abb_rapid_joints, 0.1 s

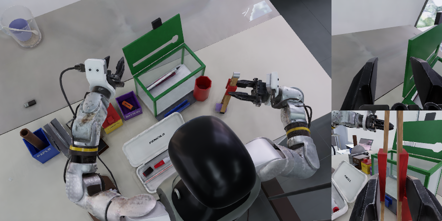R joints 16 -42 -26 8 56 -14 82, 209 -239 154, 60 79 7, 80 -61 1, 25. L joints -55 38 -26 4 -67 34 0, 420 17 216, 73 -66 -17, -63 -75 21, 36. Camera -51 124 968, 34 -19 -92, -49 -87 0
T_ROB_R: MoveAbsJ [16.5,-42.2,-25.7,8.3,55.7,-13.6,82.4], vmax, fine, tool0;
T_ROB_R: g_MoveTo 25.3;
T_ROB_L: MoveAbsJ [-55.3,37.9,-26.3,3.6,-66.6,33.7,0.1], vmax, fine, tool0;
T_ROB_L: g_MoveTo 36.0;

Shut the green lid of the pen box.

T_ROB_R: MoveAbsJ [16.7,-42.4,-25.9,8.8,55.9,-13.6,82.7], vmax, fine, tool0;
T_ROB_R: g_MoveTo 0.0;
T_ROB_L: g_MoveTo 36.4;
